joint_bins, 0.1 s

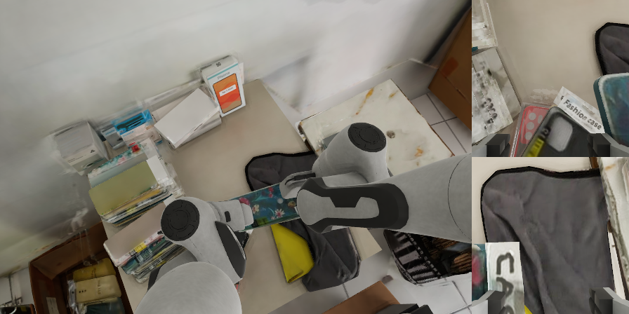R joints -4 5 11 -154 22 160 45, 408 -200 108, 1 15 -99, -23 -96 -15, 62. L joints -14 16 -11 -145 -31 170 65, 442 57 93, 10 -21 -97, -26 -95 18, 62. Camera 250 89 962, 35 -17 -92, -43 -90 0

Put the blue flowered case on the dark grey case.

130 129 130 129 128 128 128 210 132 125 126 123 122 130 131 209
